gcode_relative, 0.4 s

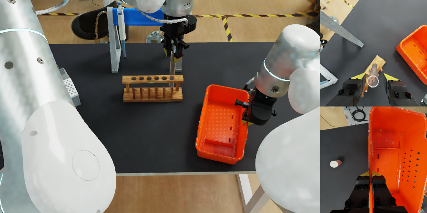R 619 -286 69, 4 12 -99, 28 95 13, 5. L 829 -37 196, -1 1 -100, -82 -57 0, 37. Camera 53 32 854, 64 -2 -77, -3 -100 0

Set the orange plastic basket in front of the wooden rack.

T1 G91 G1 X0.0 Y0.0 Z0.0 A0.0 B0.0 C0.0 S0.0
T2 G91 G1 X-31.1 Y43.2 Z35.8 A-0.5 B-0.4 C-0.4 S47.6
